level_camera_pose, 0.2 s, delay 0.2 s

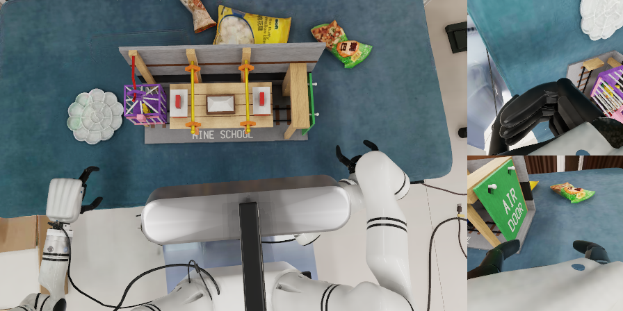R 323 1006 180, -24 47 85, 97 12 21, 73, tips -1 85 133, -11 149 148, -18 70 92, -34 75 80, -51 77 69. L -360 985 71, 47 81 35, 0 -40 92, 73, tips 1 83 133, 16 147 147, 20 69 88, 37 74 78, 53 78 69. Camera 1127, 0 99 15, 100 0 0
R581752295476547585597512521073t500500500i500500500m500500500r500500500l500500500 L410746268547581535500460592073t500500500i500500500m500500500r500500500l500500500

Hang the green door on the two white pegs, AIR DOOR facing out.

done
